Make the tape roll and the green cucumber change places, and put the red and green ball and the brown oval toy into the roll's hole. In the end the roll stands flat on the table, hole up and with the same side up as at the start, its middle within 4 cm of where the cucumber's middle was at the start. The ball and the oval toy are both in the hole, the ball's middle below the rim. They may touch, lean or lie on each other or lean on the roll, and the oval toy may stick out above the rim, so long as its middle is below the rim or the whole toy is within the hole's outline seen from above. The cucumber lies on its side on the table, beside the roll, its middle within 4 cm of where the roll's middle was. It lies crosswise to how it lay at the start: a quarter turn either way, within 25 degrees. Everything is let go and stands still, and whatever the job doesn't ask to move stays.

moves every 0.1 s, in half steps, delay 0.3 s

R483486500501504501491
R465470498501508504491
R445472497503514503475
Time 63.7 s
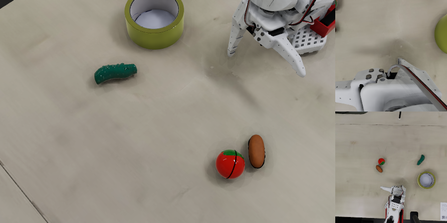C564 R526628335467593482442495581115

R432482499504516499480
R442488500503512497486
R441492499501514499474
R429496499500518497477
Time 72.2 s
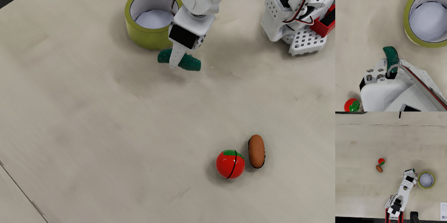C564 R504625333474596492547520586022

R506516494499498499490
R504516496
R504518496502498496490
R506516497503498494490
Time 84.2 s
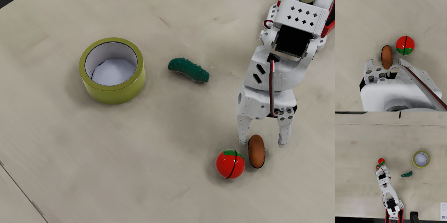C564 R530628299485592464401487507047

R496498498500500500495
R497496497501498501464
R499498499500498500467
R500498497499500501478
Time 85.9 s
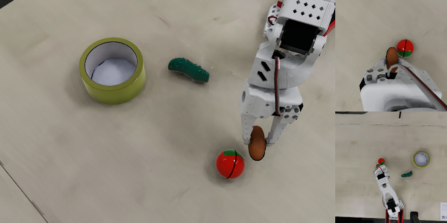C564 R530623298486592464401488508023

R489474505500500503490
R480450511498502504490
R460446519497508508490
R447458529501510510490
R453468529503508509490
R450480529504508510490
R440490536507510510490
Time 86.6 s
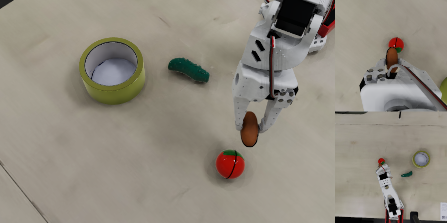C564 R525616301482592466402485510023

R436494540508512509490
R463498525507506504490
R463504525507506502490
R447506534510508502490
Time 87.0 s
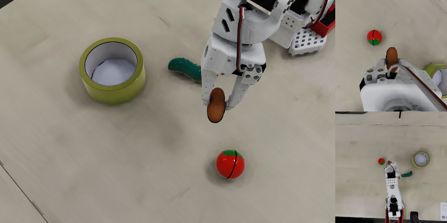C564 R514612308473592470404477516023

R437506541511510503490
R461502523506506503490
R461502523504506502490
R446500533506508503490
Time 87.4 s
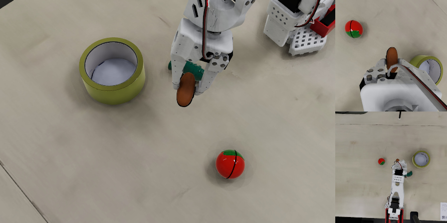C564 R504612314469592477406473519023

R437502541508510503490
R461500523504506502490
R461506526506506500490
R447510534506508500490
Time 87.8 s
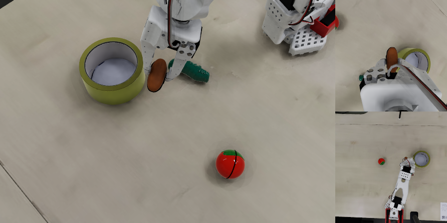C564 R493612321465592484408469523023

R438512543506510500490
R463506525504504502490
R464518520503506503490
R453532526501506504490
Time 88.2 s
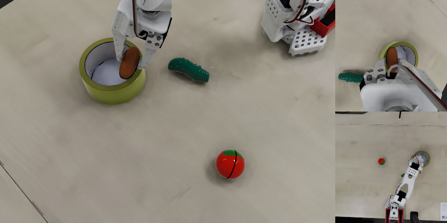C564 R484614326464593488409468526023

R453534529503508503490
R467532515498508504490
R483536511499506501490
R490536507500506500490
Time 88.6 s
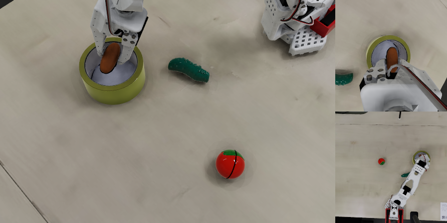C564 R475619331464593492410468529023

R494528508
R500524506500504497490
R503522506499506496490
R503520506500506497490
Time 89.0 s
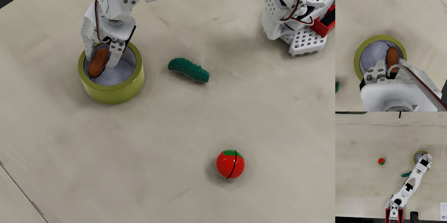C564 R472625332461592492411465531023

R503520506
R501504499500500500514
R500494494501496501507
R499492496
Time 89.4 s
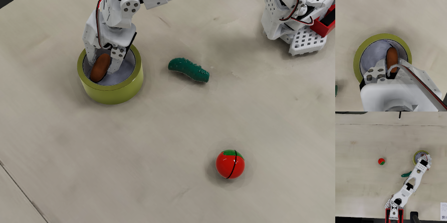C564 R472627332462592492411466532023

R497496497
hold
hold
hold
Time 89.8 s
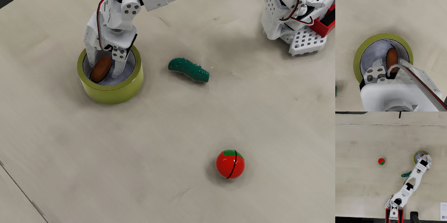C564 R473628332462592492411466532030

hold
R511484503500500497500
R521468505
R534448495499502496500
R548440484496502493500
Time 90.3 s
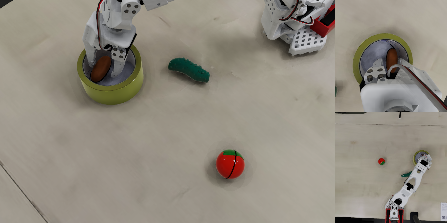C564 R473627332462592492411466532029

R553456466495504491518
R558484456493504487518
R560494453493504484512
R539494471495504491500
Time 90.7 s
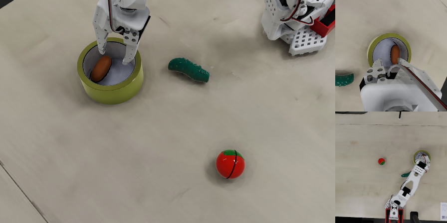C564 R479617330464593491411469534032

R537498470497504491517
R552502459496506487517
R560500450495504486511
R537500470497502491500
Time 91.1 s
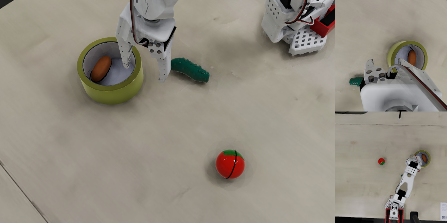C564 R489615322471595488410477538049

R536502468499502490500
R548504457499506487500
R553504449499504487500
R535504470500502492500
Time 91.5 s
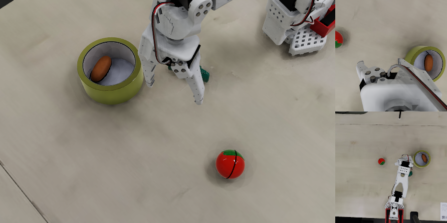C564 R499615314479597486411486543062

R532508472502502493500
R536514465502506490500
R538516464503504489500
R530512471502502493500
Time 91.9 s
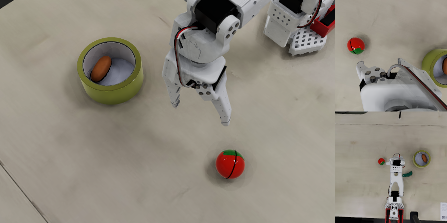C564 R507616306484598485412493546062

R517508483
R512510486500502497500
R510512482
R513512482
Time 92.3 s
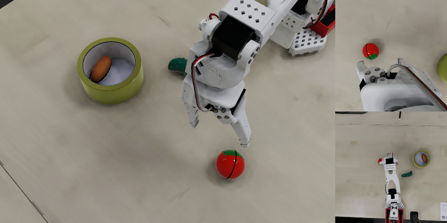C564 R513618300489598486412497547062

R510510485497500500500
R509510486
R507510487
R504506499503500497500
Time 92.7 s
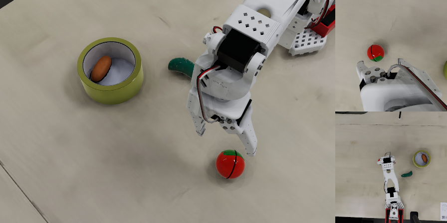C564 R514619298490599486413498549062

R501502507
R501500507
hold
hold
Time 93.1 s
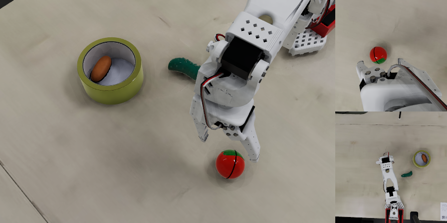C564 R515621297491599487413498549062

hold
hold
hold
hold
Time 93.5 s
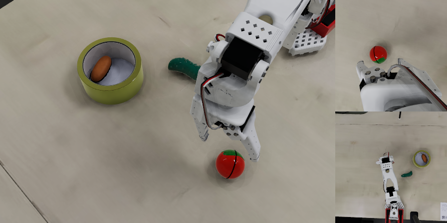C564 R515621297491599487413499549062

hold
R509514486500502497500
R516528473500504497500
R519542476502502496500
R516544485504502496500
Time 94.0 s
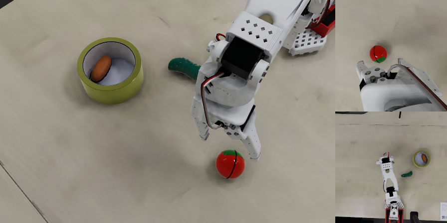C564 R515621297491599487413499549062

R513536496504502496500
R511530500504498496500
R503512500501498499500
R497498500500498500500
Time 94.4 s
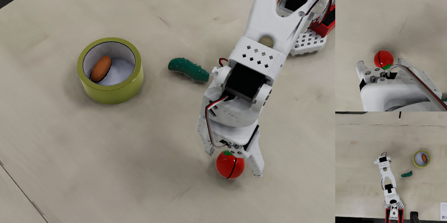C564 R518627294493599488414500552062

R496496498499498501464
R497498500499500501464
R500502500500500500474
R500502497500500500489
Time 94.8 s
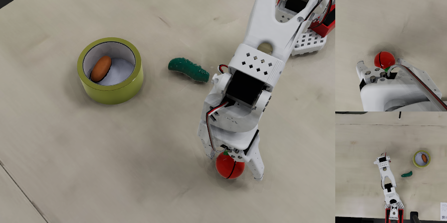C564 R518629294493599489414500552057

R500502500500498500489
R500502500500498500489
R491484505500504500490
R484468510499508501490
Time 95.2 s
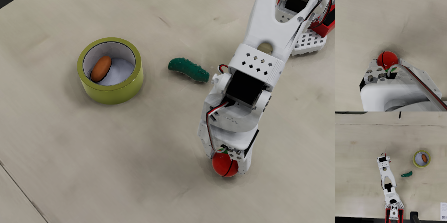C564 R518629294493599489414500552038

R477458514499510501490
R478456515499512501490
R490478507499506501490
R499498499500500500490
R501506499
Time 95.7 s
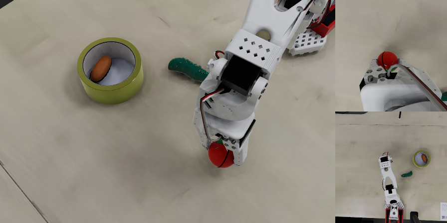C564 R516623296493599489417500556038

R501504499
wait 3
R483492517499514501490
R467482532494528503490
R454480541491538505490
R451484541490538507490
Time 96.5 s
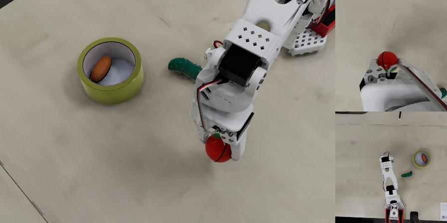C564 R515622297492599489418500558038

R448486544490538507490
R450486546493538507490
R447484546491538508490
R445482541488538511490
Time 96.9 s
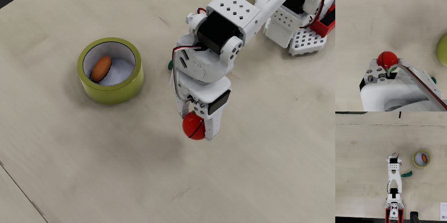C564 R506619305487598487434501575038

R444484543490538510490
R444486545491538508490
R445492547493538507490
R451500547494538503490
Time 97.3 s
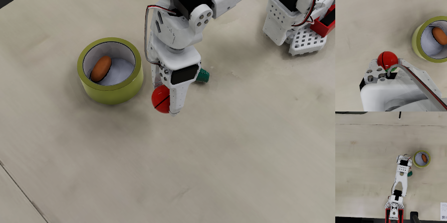C564 R496616314478597487456502590038

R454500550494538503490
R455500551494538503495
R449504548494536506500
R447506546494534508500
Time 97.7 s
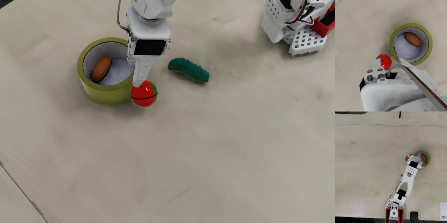C564 R486614323470595489481506598030

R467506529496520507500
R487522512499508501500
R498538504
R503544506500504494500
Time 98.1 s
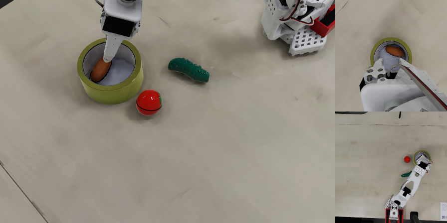C564 R476614332464593493503509600027

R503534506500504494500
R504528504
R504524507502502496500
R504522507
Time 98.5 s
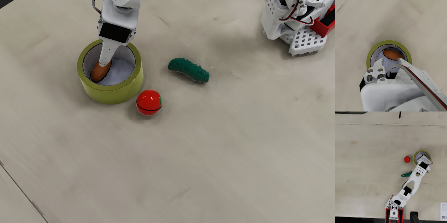C564 R475619333462592493505510599027

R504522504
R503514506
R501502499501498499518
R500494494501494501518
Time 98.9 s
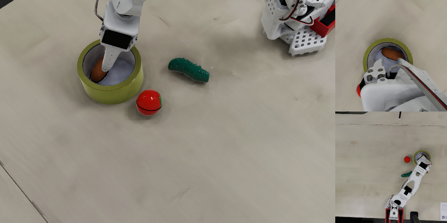C564 R475623333463593493505510599027

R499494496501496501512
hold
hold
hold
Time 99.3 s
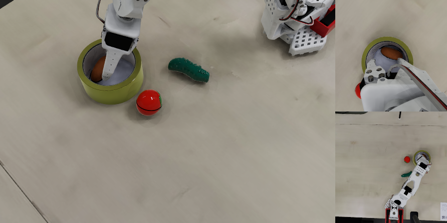C564 R475624333463593493505510599044

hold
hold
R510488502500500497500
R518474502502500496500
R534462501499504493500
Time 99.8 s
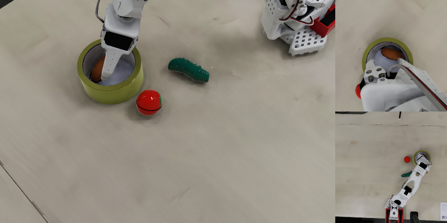C564 R475623333463592493505510599044

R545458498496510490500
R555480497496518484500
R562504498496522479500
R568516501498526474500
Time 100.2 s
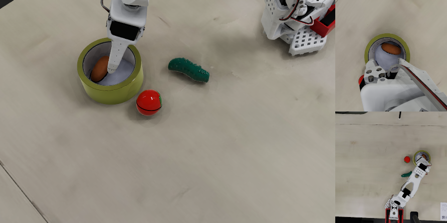C564 R480618333466594493506509599044

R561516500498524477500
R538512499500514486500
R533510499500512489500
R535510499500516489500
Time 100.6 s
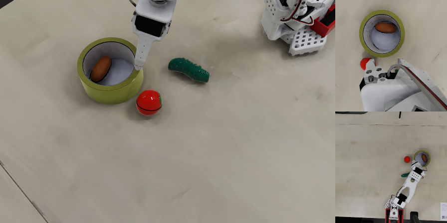C564 R493618334480598495527510596044

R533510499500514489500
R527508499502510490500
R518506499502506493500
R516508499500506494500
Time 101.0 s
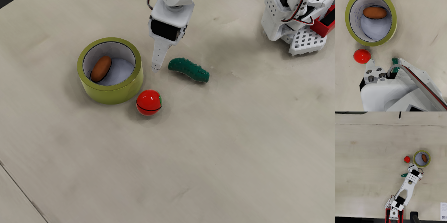C564 R498620334486599497535508593044

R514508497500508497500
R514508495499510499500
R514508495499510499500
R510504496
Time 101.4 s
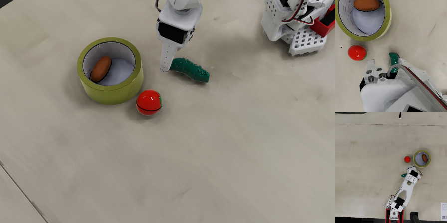C564 R502622334491600498541505591044

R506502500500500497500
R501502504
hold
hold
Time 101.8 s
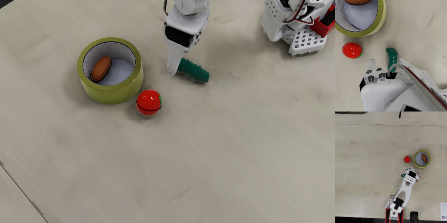C564 R504623334494600499545504589044

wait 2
R514508497500508494500
R527516494503514492500
R523530492503512492500
R509538492502506493500
R506534494502502493500
R507528496503500494500
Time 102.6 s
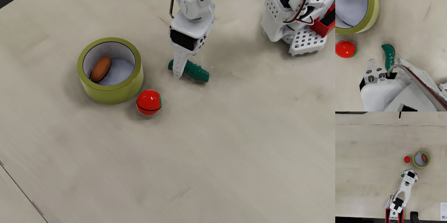C564 R507626333497600500551502586044

R501512499501500499493
R497498500500500500493
R497496500499500501466
R499498501499500501469
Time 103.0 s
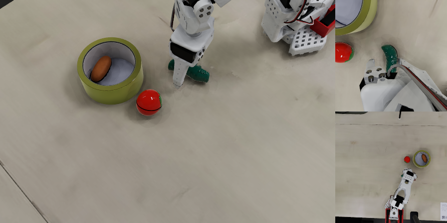C564 R508630333500600501552499585043

R500500500500500500480
R500500500501502499488
R499498499500500500488
R497500500499500501488
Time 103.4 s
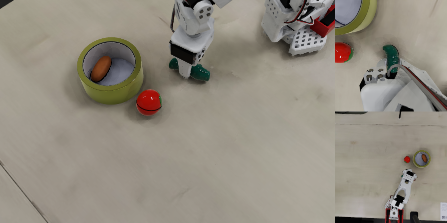C564 R508631333501600501552499585021

R491484505500506503490
R487468512498512504490
R483458519498516504490
R484454521498516504490
R491476511499508501490
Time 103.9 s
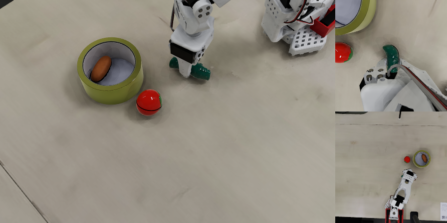C564 R508629333501600501553498585021

R500500500500502500494
R501504499
hold
hold
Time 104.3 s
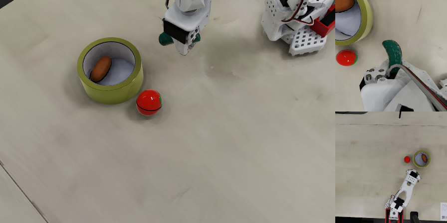C564 R506623336500600501559499581010

hold
R490498513500516500500
R480498525501532499500
R477500533500542497500
R481500532502542496500
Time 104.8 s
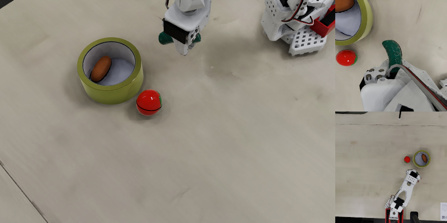C564 R506623336500600501560499580010

R481500529500540497500
R480500528500538500500
R480500528500538500500
R482502528501538499500
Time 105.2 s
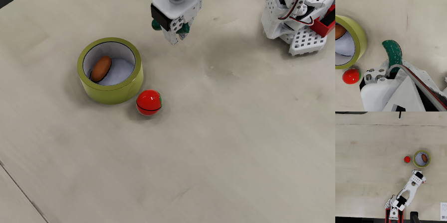C564 R501623343501600501581499559010

R481504529500538500500
R480504528500538500500
R477508528501538501500
R475512526500538503500
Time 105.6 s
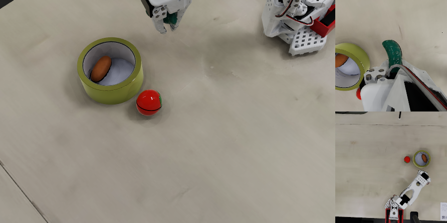C564 R497623347501600501592499539010

R483522522500532503500
R490526515500524503500
R494526511500520500500
R498522507499512499500
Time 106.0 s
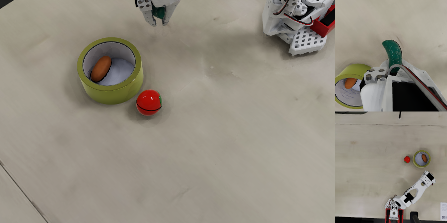C564 R493625352501600501599499514010

R504520504
R504516502500504497500
R506516503
R500504500500498500507
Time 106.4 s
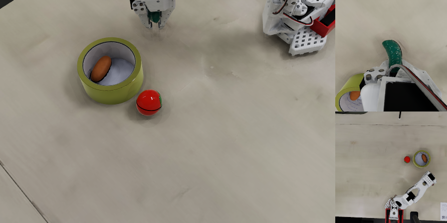C564 R492629354500600501600500504010

R496494496500494503507
R497494497500496503511
R499498499500498500508
R499500499500498500505
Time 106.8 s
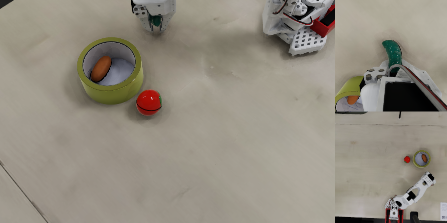C564 R492631354501600501600499504015

hold
hold
hold
hold
